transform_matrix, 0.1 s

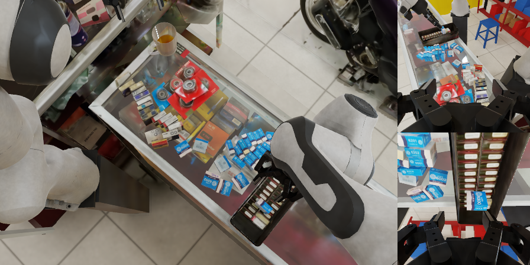R 309 -76 135, -52 5 -85, -6 -100 -2, 58. L 417 411 313, -40 -67 -63, -86 51 0, 85. Camera 131 8 968, 21 17 -96, 63 -78 0
right matrix: 0.852 -0.057 -0.520 0.309 -0.038 -0.998 0.047 -0.076 -0.522 -0.021 -0.853 0.135; gripper: 0.058
left matrix: -0.321 -0.859 -0.400 0.417 -0.541 0.512 -0.667 0.411 0.778 0.002 -0.629 0.313; gripper: 0.085

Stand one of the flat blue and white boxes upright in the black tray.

right matrix: 0.954 -0.089 -0.287 0.297 -0.089 -0.996 0.011 -0.048 -0.287 0.015 -0.958 0.130
left matrix: -0.321 -0.859 -0.400 0.417 -0.541 0.513 -0.667 0.411 0.778 0.002 -0.629 0.313
